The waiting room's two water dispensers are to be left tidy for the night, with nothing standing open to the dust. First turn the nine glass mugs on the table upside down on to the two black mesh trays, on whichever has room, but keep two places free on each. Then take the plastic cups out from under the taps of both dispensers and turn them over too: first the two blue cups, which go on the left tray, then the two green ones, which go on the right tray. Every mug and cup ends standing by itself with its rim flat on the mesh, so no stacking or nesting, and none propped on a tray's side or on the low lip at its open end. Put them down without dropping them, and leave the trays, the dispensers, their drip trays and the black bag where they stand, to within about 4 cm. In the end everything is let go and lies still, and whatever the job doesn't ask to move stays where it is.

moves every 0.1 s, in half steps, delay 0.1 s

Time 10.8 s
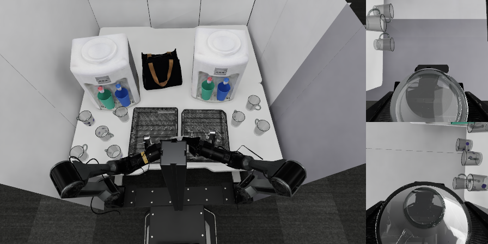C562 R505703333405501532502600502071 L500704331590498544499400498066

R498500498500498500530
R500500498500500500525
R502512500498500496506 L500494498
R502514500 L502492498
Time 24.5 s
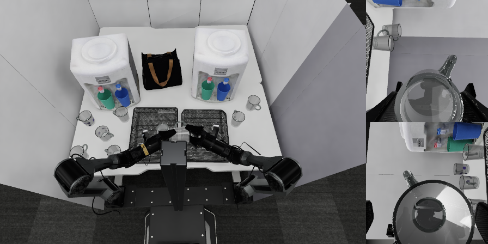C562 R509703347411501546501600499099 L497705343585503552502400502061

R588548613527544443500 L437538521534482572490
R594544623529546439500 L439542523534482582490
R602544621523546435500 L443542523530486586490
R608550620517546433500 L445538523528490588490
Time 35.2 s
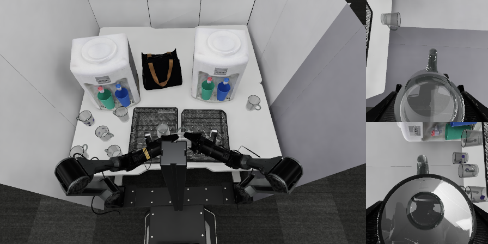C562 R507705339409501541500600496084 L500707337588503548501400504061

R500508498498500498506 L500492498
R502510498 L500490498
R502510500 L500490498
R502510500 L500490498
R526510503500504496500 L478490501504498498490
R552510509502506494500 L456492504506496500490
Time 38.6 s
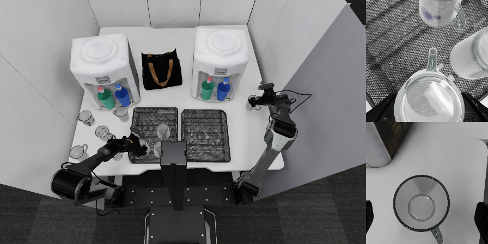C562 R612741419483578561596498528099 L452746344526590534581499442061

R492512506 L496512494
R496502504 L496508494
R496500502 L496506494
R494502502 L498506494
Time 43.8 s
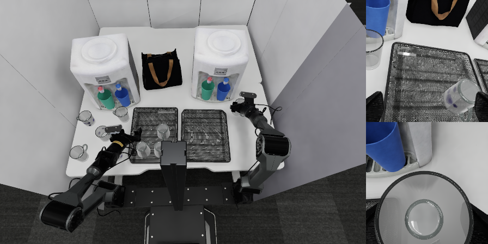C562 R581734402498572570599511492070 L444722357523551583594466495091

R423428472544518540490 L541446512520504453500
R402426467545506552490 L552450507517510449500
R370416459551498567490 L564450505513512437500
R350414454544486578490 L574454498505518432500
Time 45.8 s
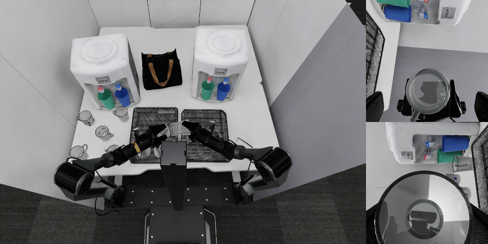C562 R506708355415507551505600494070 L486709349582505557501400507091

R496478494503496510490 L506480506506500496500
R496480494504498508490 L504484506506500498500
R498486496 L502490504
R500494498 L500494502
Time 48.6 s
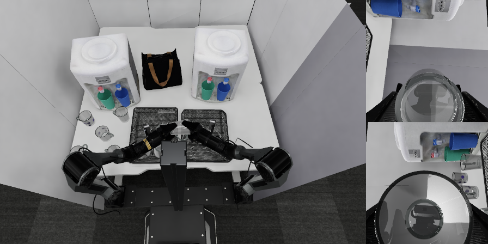C562 R506705355414502551500600496070 L498706351582501557499400504060

L502506500500500502495
L500504500500500502505
hold
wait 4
R500500500500498500531 L500502500500500502490
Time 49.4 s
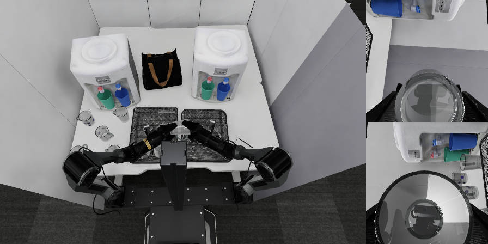C562 R506706355414503551501600496070 L498706351582501557499400504060

R500500500500498500531
R500500500500500500526
R500502500498500500506 L500490500
R502504502 L500486498502500494490
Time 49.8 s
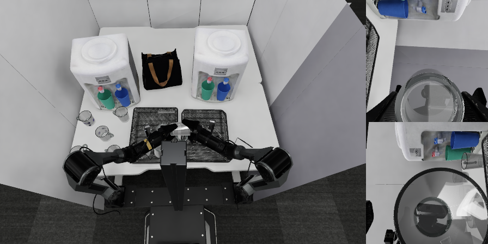C562 R505705354413502550500600496099 L498709351582505557503400505060

R502504502 L500486498502500494490
L500488498
R508504502 L486482505510494503490
R512504503 L471474513517488513490
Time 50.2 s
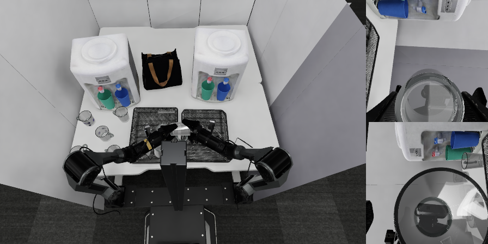C562 R505705354413502550500600496099 L498709351582505557503400505060

R524504507 L443468525531478530490
R532504508 L418466536540468546490
R538508508498502498500 L402476543539464558490
R538512506498504496500 L398484541537464564490
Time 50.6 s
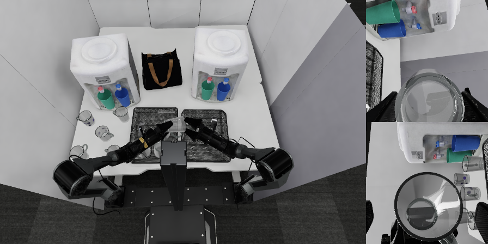C562 R509704356414501550499600497099 L490704355575508566520403489060

R538516506496506494500 L398498539528468570490
R538518506496506494500 L402504537522472573490
R540520508494508494500 L406514537514476577490
R540522510494510494500 L410520535506482578490
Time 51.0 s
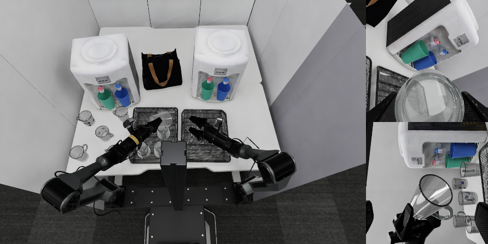C562 R514704358415502553500600497099 L474705360558523578558421480060

R538522510494510494500 L420534534494490580490
R538524510492512494500 L426546532486494579490
R538526510492512494500 L436566533476504579490
R539528512492512492500 L442588535466512580490
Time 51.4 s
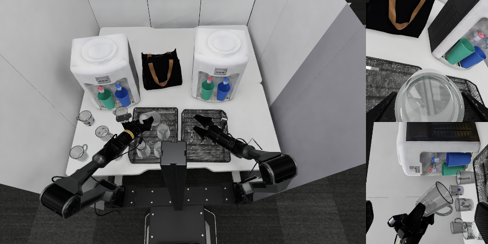C562 R520705361418503557501600496099 L461711365539547579587452486060

R539530512490514491500 L450612533452520576490
R537530512490514491500 L459624528442526567490
R538530510490514491500 L471624517445528553490
R539530512490516491500 L476618507450526543490
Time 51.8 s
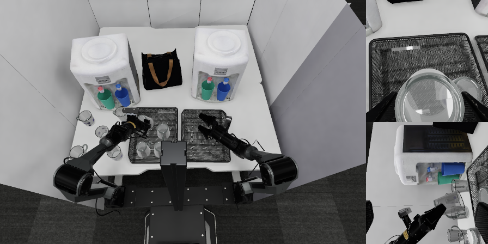C562 R525707363422506563503600494099 L454729370521577560597488481060

R536528510490514491500 L480598501465518528490
R530528506490512491500 L484582499475510517490
R524526503492510494500 L490558497488504507490
R518524501492508494500 L494538500494502504490
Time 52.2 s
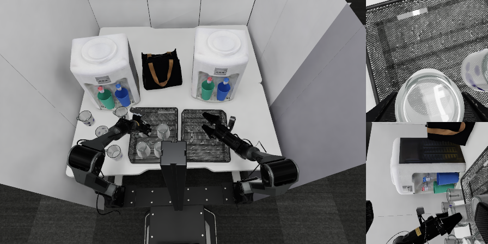C562 R530709365427510567505600491099 L452745370513590541596498472060

R514520499494506496500 L496518502
R512518499494504496500 L494510500
R510518499494504496500 L494508498
R508516496494502496500 L494506496
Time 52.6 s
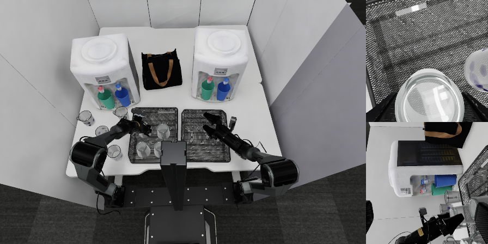C562 R531710366428511568506599491099 L452748371513590541596499470060

R506516496496502496500 L494506496
R506516496496502496500 L494506496
R504514496 L494506496
R504510498 L496504496
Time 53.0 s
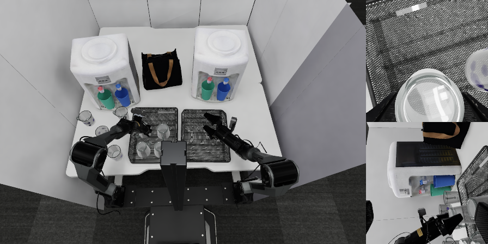C562 R532711365428512569506599489099 L451748371513591540596499471060

R502506500 L498502496
hold
hold
hold
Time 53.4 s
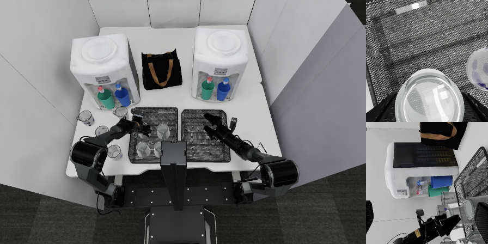C562 R532711365429513569508599489099 L451749371513591540596499471060

L500510500
L500522500
L500528500
L500526502
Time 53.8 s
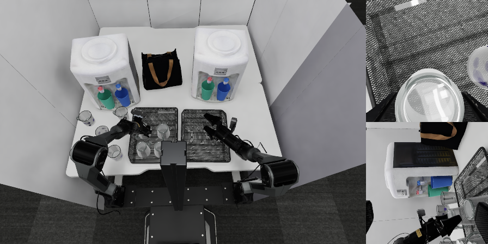C562 R532711365429513569508599489099 L451751370513591539596499471060

L500518504
L500512506
L500506506
L500504502
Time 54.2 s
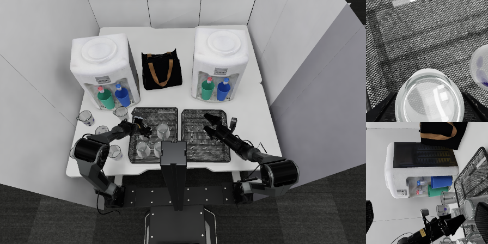C562 R532711365429513569508599489099 L451753371513591539596499471060

L500504500
L498506498
L498504498
L498504498
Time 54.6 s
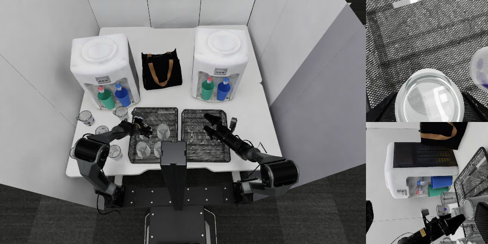C562 R532711365429513569508599489099 L451753371513591540596498472060

L500504498
L498504498
L498504498
L500504498
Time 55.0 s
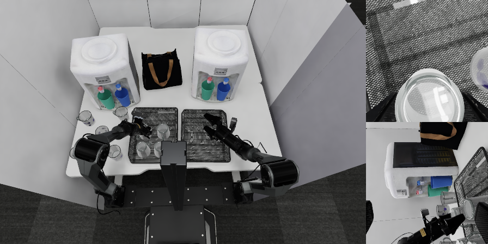C562 R532711365429513569508599489099 L451754371513591540596499472060

hold
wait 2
L500502498498500500540
L500502498498500500540
L498476494500500500529
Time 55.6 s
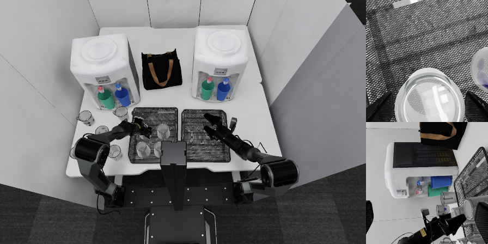C562 R532711365429513569508599489099 L451754371513591540596499471070

L495448490500498500509
L476414465498486500500
L459388446494474498500
L434408425492452498500
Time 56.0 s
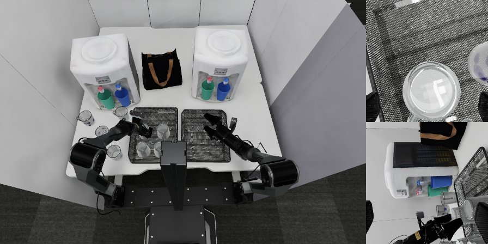C562 R532711365429513569508599489099 L449747367512591539597499475099

L413438409490438497500
L401474403492428500500
L395496399492424502500
L397508401496420504500
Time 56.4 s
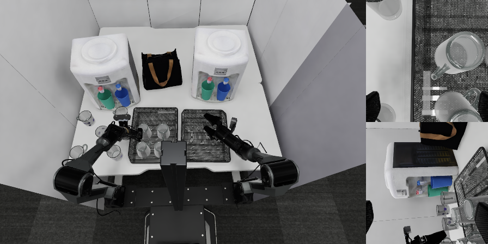C562 R532711365429513569508599489099 L436737354500593538600497508099

L399514405500420504500
L414524421504432506500
L427532438506444506500
L454534466504464504500
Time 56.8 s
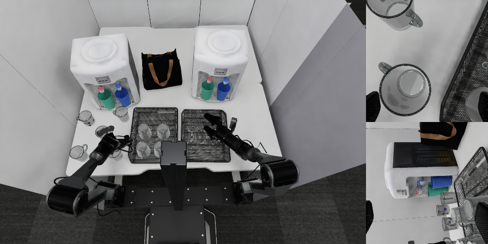C562 R532711365429513569508599489099 L421741340482593533588500547099

L473532487504480502500
L490516501506494500500
L496508504
hold
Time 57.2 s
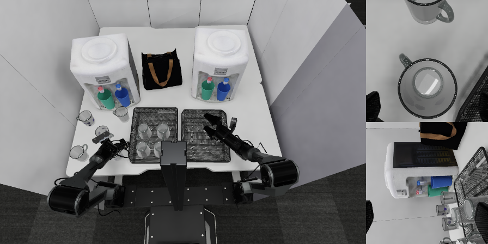C562 R532711365429513569508599489099 L417745336477592532582500557099

hold
hold
hold
L496522504
L494546508
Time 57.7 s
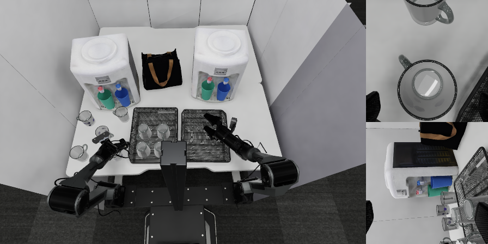C562 R532711365429513569508599489099 L416745337477591533582500557099

L491556512
L493558514
L495544514
L497534510
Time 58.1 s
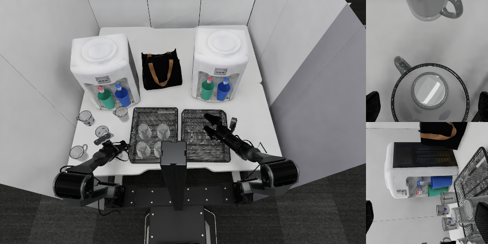C562 R532711365429513569508599489099 L415755338476592532582501557099

L498518506
L498508502
hold
hold
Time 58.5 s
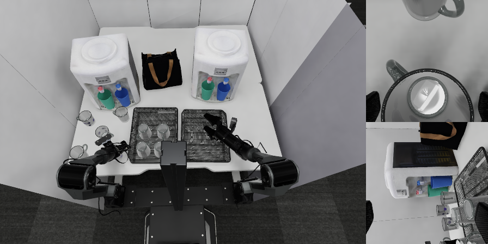C562 R532711365429513569508599489099 L415758339477591534582500557099

hold
hold
R496498496 L498500500498498500460
R492496492500498502500 L498500500500498500460
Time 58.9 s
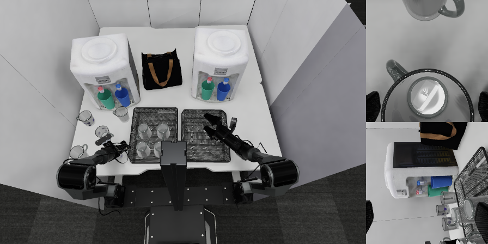C562 R532711365429513569508599489099 L415758339477591534582500557099

R487494483500494502500 L500498500500500500460
R483492479502492502500 L502498502500500500460
R479488475504492502500 L498486502500498502460
R477486473504490504500 L496474504502498502460
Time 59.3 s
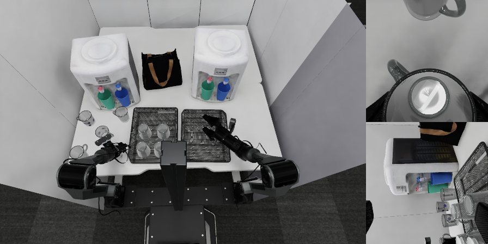C562 R530712364427513567508599489099 L414758339477591533582500557070

R477484471504490504500 L502444504506498502490
R481482473504490504500 L508416508510498503490
R481482471504490504500 L535388526524504491490
R481484471504490504500 L558376541537510482490
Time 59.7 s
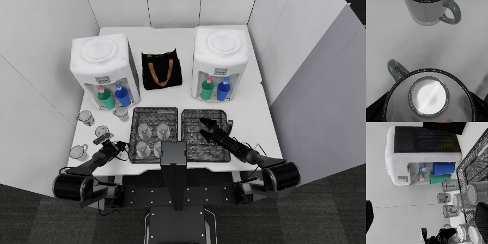C562 R527710359423512563508599491099 L415752339476591534581500558070

R480484469504490504500 L575374556551514473490
R480484467504490504500 L583376564560516467490
R480484467504488504500 L589378565562518463490
R482486469504490504500 L597374565566522459490
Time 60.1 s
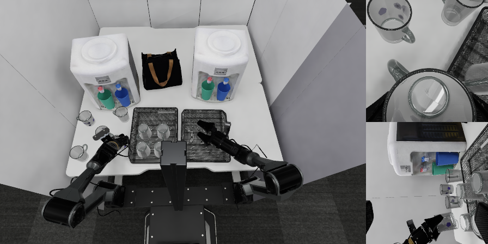C562 R523709355419510558507599493099 L424736344487584553583480552070

R484486469504490506500 L605372557566524453490
R484484467504490506500 L610370550565526449490
R484484469504490504500 L618374536559530445490
R486484469504490504500 L625378524555532441490
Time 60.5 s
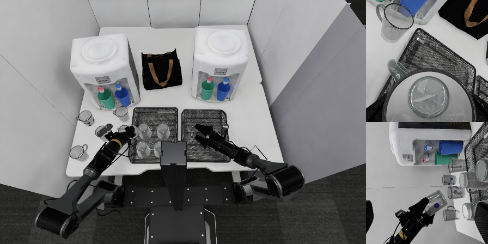C562 R520708349415508553506600494099 L440719354514561578579446529070

R486484469504490504500 L640388505547540434490
R488486467502490504500 L651394492542546428490
R486486465502490506500 L660414470528554423490
R486488465502490506500 L661430454516558421490
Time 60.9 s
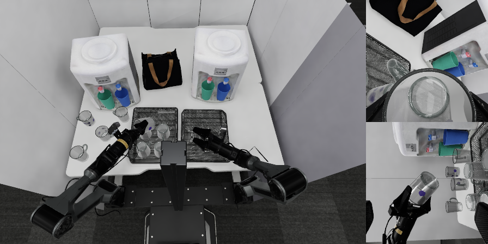C562 R517706344412506548504600497099 L461705355546533582558419500070

R488488465502488504500 L656458434500562426490
R490484467504490504500 L646474419490564427490
R491484472504490504500 L616482420485556437490
R491490474502492504500 L594484425483548445490
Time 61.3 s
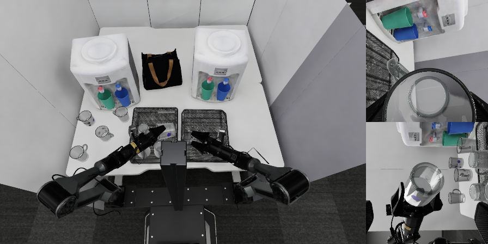C562 R515705339410504543503600498099 L485705346577514562523403493070

R495492480500494504500 L563482441486534459490
R495492484500496504500 L542480454490526467490
R499490490 L523476473497514478490
R500490494 L515474485503508484490
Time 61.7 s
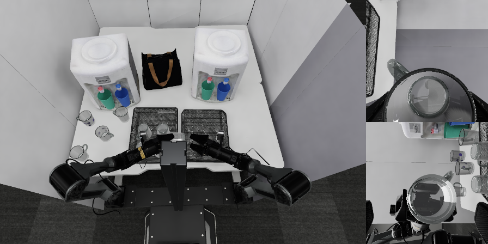C562 R514705336408503540503600498099 L495707338588506548506400501070

R502492498 L509472490505506488490
R502494500 L506472494507504488490
R502496500 L504472496507502488490
R502494500 L504472494507502490490
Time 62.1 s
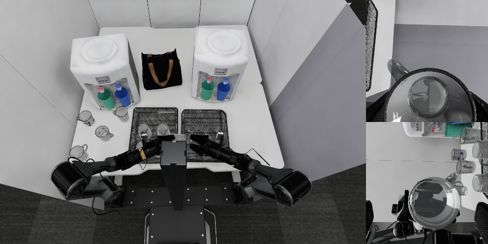C562 R514704336408502539502600499099 L496707336589504545503400503070

R502496500 L504476496506502492490
L502484498504502496490
L500486500
L500488502
